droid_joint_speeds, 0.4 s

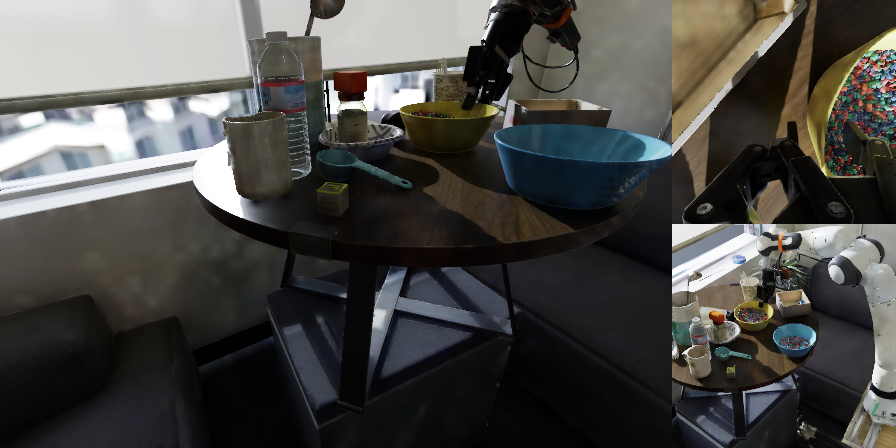R joints 1 22 -25 -94 33 101 -31, 617 -112 58, 0 44 -90, 2 90 44, 44. Camera 232 497 177, 72 -50 -48, -59 -81 -4

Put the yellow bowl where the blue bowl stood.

[-0.05, 0.00, -0.02, 0.14, -0.02, -0.15, 0.01, 0.50]
